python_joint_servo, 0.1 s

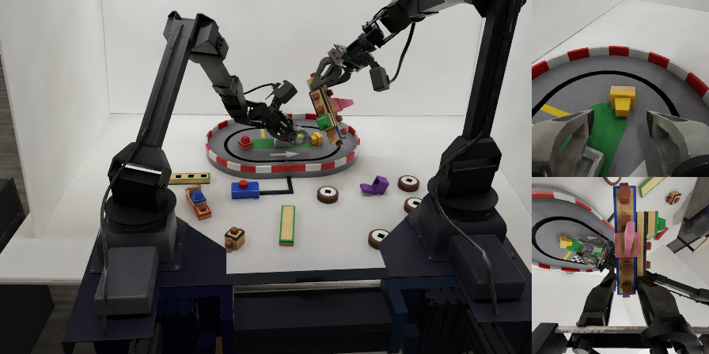R joints 10 4 21 48 60 121, 372 -86 256, 9 69 -72, -74 53 42, 31. L joints -24 46 4 75 -37 -47, 481 -68 61, 33 -79 -51, -93 -38 0, 55. Camera -723 124 713, 84 -6 -55, -7 -100 0
right.servo_j([0.166, 0.074, 0.359, 0.846, 1.041, 2.104])
right.gripper.move(0.031)
left.servo_j([-0.422, 0.800, 0.070, 1.316, -0.653, -0.817])
left.gripper.move(0.055)

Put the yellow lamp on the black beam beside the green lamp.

right.servo_j([0.166, 0.074, 0.359, 0.845, 1.041, 2.103])
right.gripper.move(0.000)
left.servo_j([-0.437, 0.847, -0.003, 1.358, -0.666, -0.858])
